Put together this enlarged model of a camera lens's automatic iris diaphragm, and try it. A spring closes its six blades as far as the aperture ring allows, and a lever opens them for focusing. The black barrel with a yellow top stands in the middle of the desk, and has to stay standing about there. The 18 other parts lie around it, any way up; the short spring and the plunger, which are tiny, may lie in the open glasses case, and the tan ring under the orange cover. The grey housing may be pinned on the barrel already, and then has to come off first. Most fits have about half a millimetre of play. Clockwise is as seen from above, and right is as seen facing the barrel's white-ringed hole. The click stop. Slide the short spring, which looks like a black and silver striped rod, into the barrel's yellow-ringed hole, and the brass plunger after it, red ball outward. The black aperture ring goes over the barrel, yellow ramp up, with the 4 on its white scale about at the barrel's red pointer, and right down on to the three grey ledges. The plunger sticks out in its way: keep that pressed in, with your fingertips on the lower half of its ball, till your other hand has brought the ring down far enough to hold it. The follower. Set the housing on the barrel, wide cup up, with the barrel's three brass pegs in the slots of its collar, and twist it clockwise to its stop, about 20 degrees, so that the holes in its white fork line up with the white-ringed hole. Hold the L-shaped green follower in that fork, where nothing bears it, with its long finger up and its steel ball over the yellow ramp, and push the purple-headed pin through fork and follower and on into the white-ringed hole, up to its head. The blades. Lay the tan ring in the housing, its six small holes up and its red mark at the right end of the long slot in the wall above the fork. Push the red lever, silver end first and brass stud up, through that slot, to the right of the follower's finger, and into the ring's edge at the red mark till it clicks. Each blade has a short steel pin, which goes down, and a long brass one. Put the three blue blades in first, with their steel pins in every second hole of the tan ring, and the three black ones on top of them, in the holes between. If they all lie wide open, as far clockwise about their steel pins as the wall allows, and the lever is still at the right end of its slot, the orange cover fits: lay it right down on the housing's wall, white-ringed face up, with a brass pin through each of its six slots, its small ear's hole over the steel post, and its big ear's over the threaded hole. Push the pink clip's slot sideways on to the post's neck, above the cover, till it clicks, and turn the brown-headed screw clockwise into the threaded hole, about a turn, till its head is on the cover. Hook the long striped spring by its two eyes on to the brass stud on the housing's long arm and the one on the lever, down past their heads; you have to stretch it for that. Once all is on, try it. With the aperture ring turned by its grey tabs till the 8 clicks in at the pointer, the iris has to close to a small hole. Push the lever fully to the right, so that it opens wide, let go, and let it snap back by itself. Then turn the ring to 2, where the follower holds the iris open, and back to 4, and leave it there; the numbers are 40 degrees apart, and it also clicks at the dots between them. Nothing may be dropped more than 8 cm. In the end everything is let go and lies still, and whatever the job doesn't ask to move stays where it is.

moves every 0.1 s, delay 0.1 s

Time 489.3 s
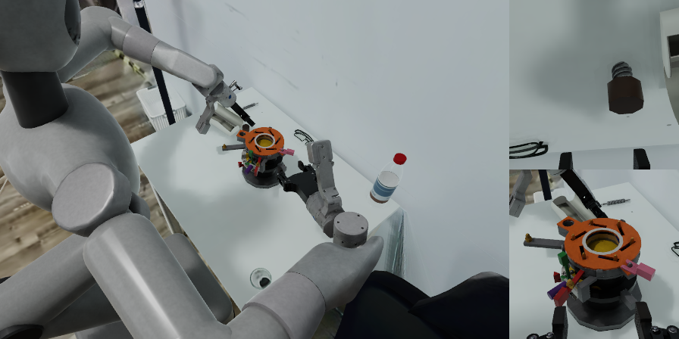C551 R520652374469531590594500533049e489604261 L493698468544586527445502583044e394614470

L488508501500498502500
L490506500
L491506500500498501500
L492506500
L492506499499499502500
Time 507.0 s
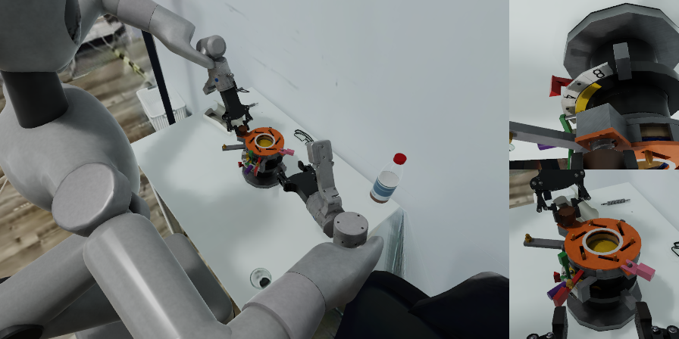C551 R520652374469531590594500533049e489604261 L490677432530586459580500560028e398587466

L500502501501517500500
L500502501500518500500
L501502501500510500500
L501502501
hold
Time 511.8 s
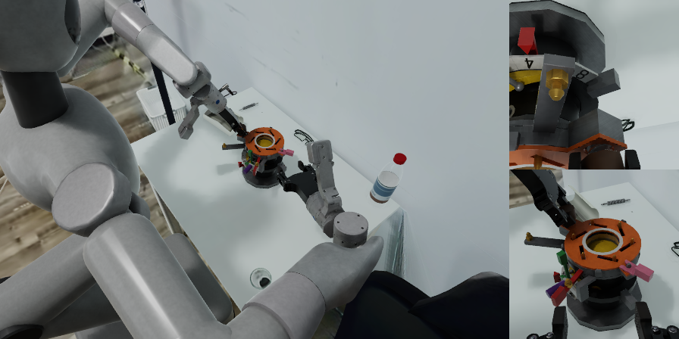C551 R520652374469531590594500533049e489604261 L490678434546587519461500592031e401594467

L502498499
L502498499
L502498499
L502498499
L502499500
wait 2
L501499499500508500500
L501499499500516500500
L499500502500518500500
L499501502500518500500
L498502502500518500500
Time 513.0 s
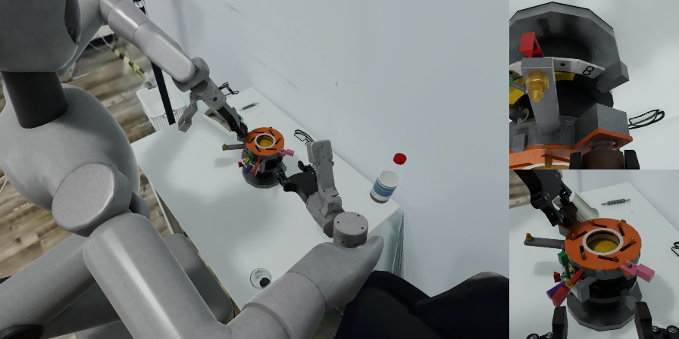C551 R520652374469531590594500533049e489604261 L491677433550586508484500599030e397594468

L498502502500518500500
L498502502500518501500
L498502502500518501500
L498501502500517501500
L498501503500517501500
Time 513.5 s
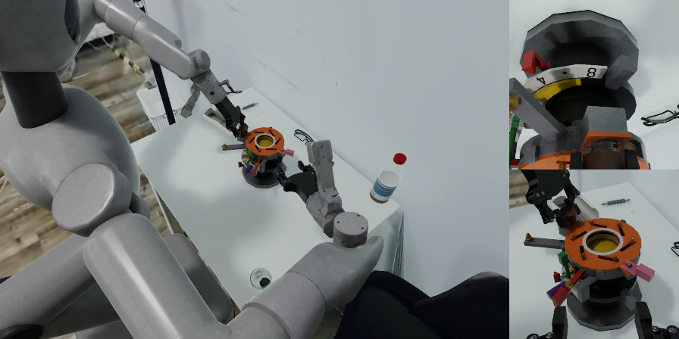C551 R520652374469531590594500533049e489604261 L491678432549586490520500598030e392593470

L499502503500518500500
L499502503500518500500
L499501503500517500500
L499501503500517501500
L499501503500518501500
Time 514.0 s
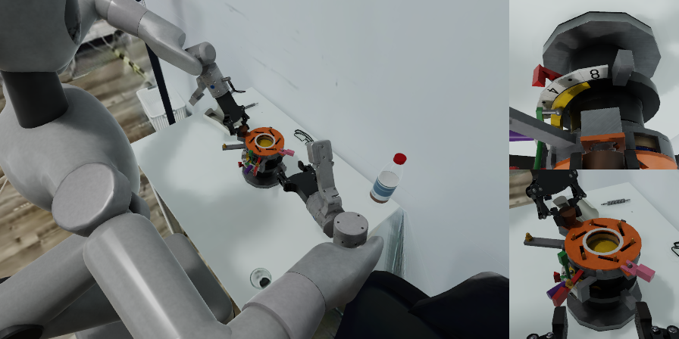C551 R520652374469531590594500533049e489604261 L491678432543586473553500585030e392591469

L499501502501518500500
L499501502501518500500
L499501502500518500500
L499501502500518501500
L499501502500518501500
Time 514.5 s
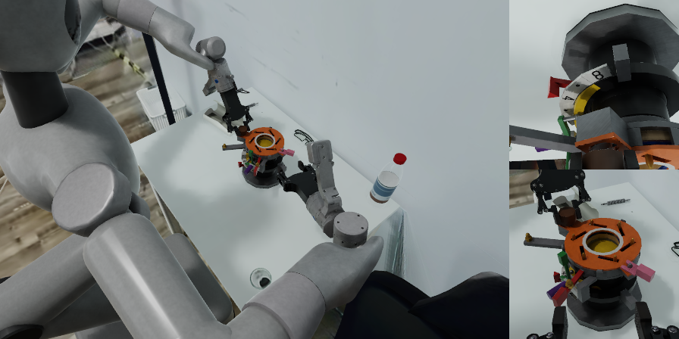C551 R520652374469531590594500533049e489604261 L490678432531586460579500561029e398589467

L500501502500518500500
L500502501500518500500
L500501501501510500500
hold
L500501502
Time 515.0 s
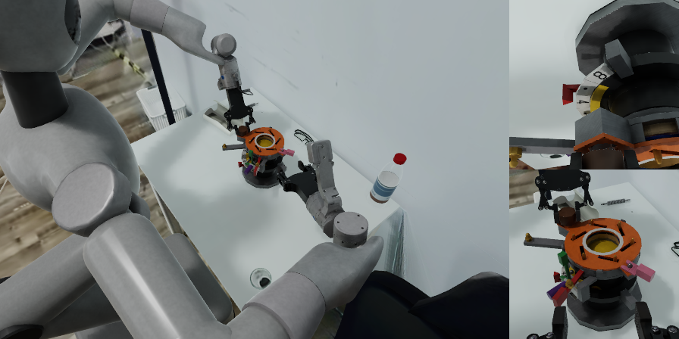C551 R520652374469531590594500533049e489604261 L490678432519586453592500538029e404590464

L499501502
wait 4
L500501501500500501514
L500500501500500500514
L499501500500500500510
hold
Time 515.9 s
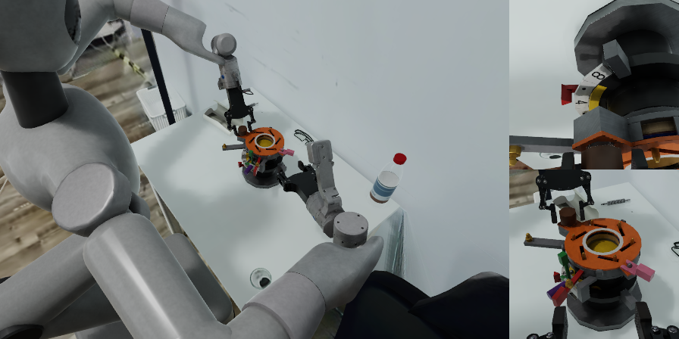C551 R520652374469531590594500533049e489604261 L490678432519586454592500538041e404589464

hold
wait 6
L501500501500492500500
L501500501500483500500
L500499500500481500500
L500497498500482500500
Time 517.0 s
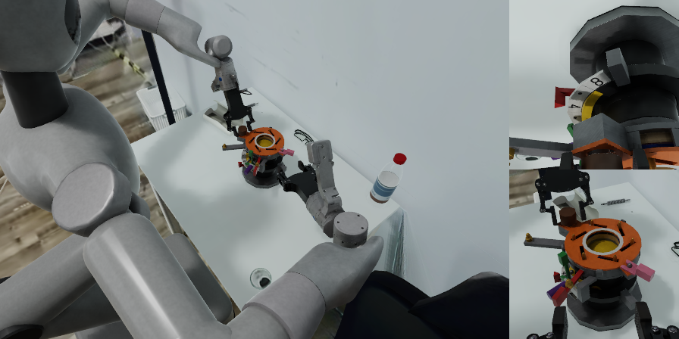C551 R520652374469531590594500533049e489604261 L490679433526587458585500553042e401589465

L501496497499483499500
L502496497499482499500
L502496498500482499500
L501496497500483499500
L501497497499482499500
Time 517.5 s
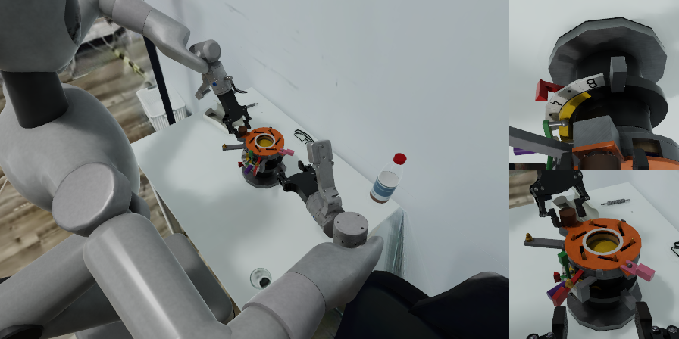C551 R520652374469531590594500533049e489604261 L490679433539587470561500579042e394590468

L502497497499482500500
L502497497499482500500
L502497497500482499500
L501498497500482499500
L501497497499483499500
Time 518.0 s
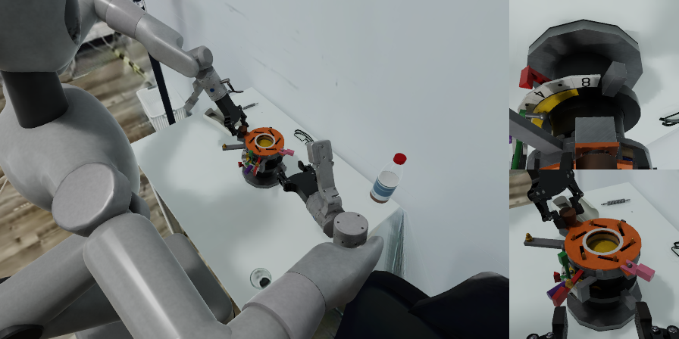C551 R520652374469531590594500533049e489604261 L490679434547587486529500596042e391593470

L502497497499483499500
L503497498500482499500
L503497496500482499500
L502497496500482499500
L502497496500483499500
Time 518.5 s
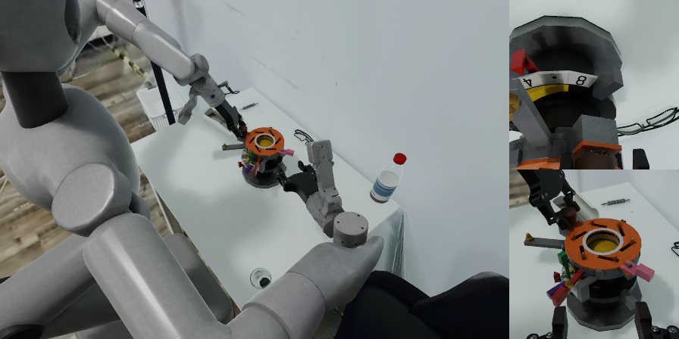C551 R520652374469531590594500533049e489604261 L490679435549587504494500600043e394595469

L503497496499483499500
L503497497499482499500
L503498497500482499500
L503498496500490499484
L503498496499498500484
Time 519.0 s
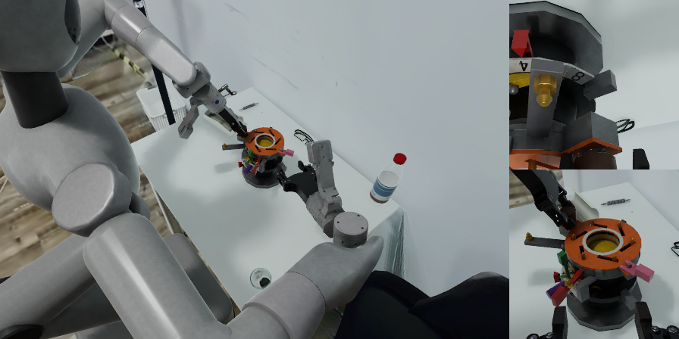C551 R520652374469531590594500533049e489604261 L490679435546587519462499593040e400597467

L503497498499500499489
L503497499500500499495
L503497498500500499495
L502497498500500499495
L502497498500500499505
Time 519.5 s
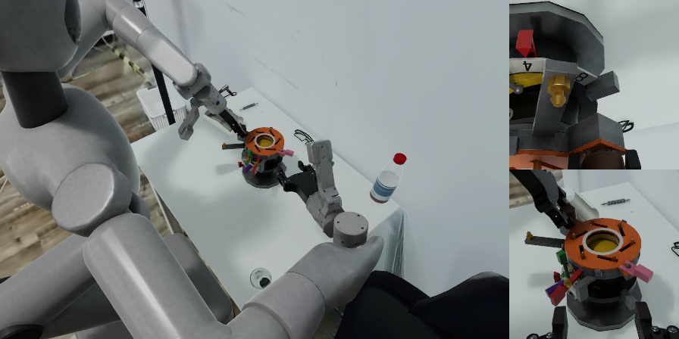C551 R520652374469531590594500533049e489604261 L490679434546587520461500592032e401597467

L502498498
L503498499
L503498499
L503498499
L503497499
L503497499
L502498498
L502498498
L502498498
L502498498
L502498498
L502498499
L502498499
L502498499499509500500
L502498498499517500500
L500499502500518500500
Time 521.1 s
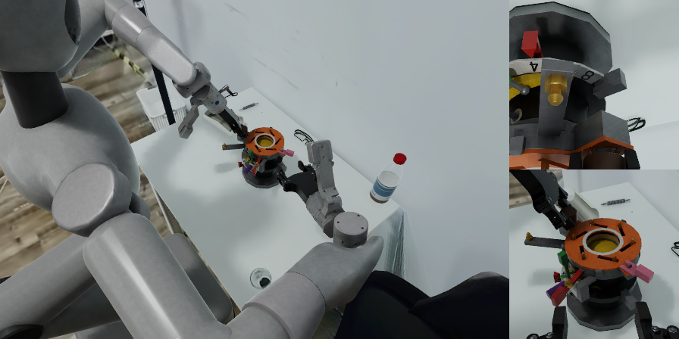C551 R520652374469531590594500533049e489604261 L490679433547587515470500596030e399597467

L500500502500518499500
L500500502500518500500
L500500502500517500500
L500500502500517500500
L500500502499518500500
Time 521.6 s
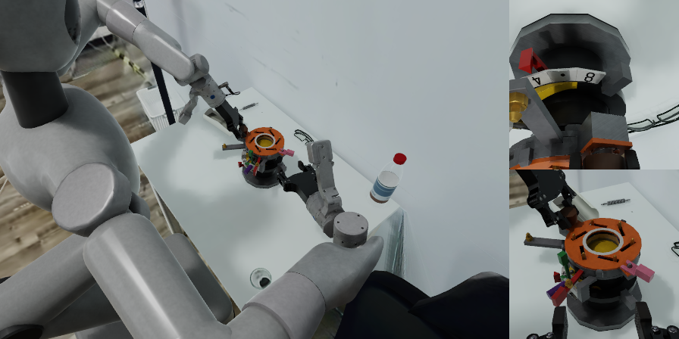C551 R520652374469531590594500533049e489604261 L490679433550587498506500600030e393596470

L500500502499518500500
L500500502500517500500
L500500502500517500500
L500500502500518500500
L500500502500518500500
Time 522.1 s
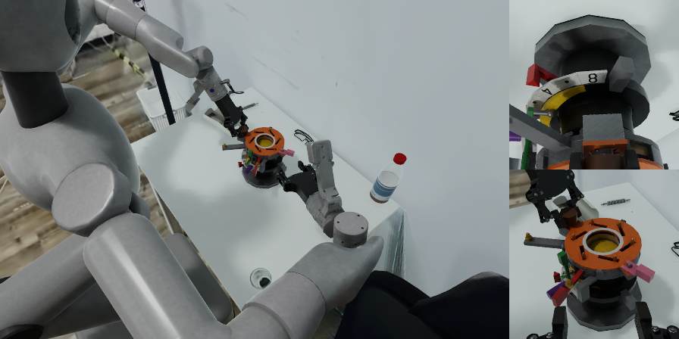C551 R520652374469531590594500533049e489604261 L491679432546586480540500592030e391594470

L500500502500518500500
L500500502500518500500
L500500502500518500500
L500500501500518500500
L500500501500518501500
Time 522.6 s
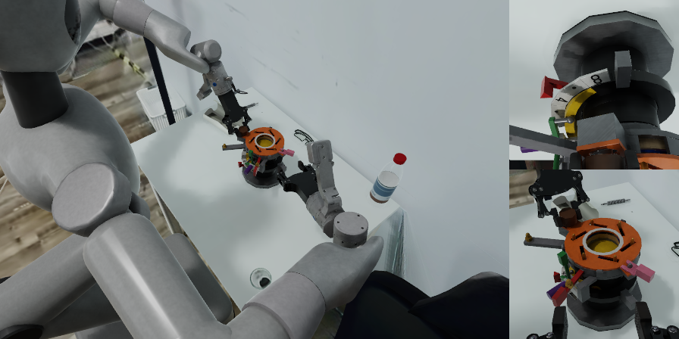C551 R520652374469531590594500533049e489604261 L490679432536586465570500572030e395591468

L500500501500518501500
L500500501500518500500
L500500501500518500500
L500500501500518500500
L500500501500510500500
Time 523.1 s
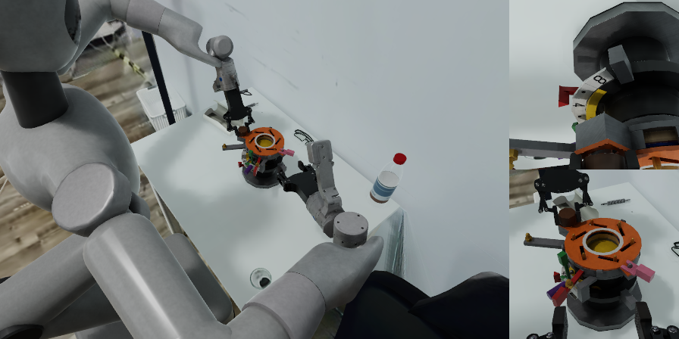C551 R520652374469531590594500533049e489604261 L490679432522586455590500543030e402590465

hold
hold
hold
L500499501500500500514
L500499501500500500514
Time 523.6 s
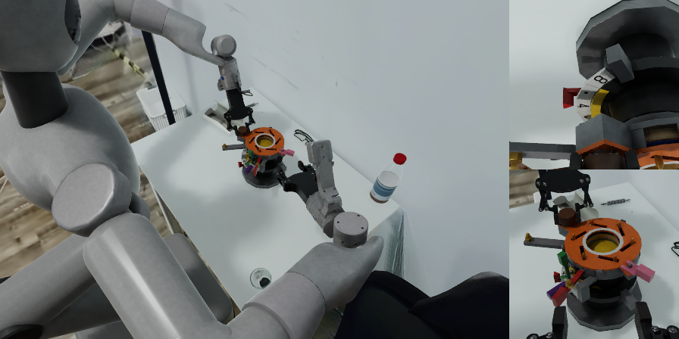C551 R520652374469531590594500533049e489604261 L490679432519586453592500538032e404591464

L500500501500500500510
hold
hold
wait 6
L500501500500492501500
L500501500500483501500
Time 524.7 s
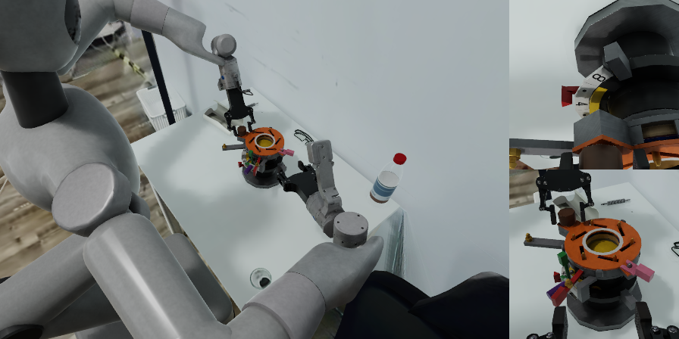C551 R520652374469531590594500533049e489604261 L490679432520586454591500541043e404591464

L500499500500481500500
L500497500500482499500
L501496499500482499500
L501496499500482499500
L501497498500482499500
